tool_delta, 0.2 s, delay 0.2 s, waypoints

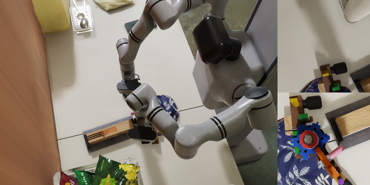R -37 1281 653, 4 100 -3, -100 4 1, 38. L 28 1214 461, 9 99 9, -99 7 14, 42. Camera 1385, 0 89 45, 100 0 0

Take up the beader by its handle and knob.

R494505502503504475501 L506508546506510510501
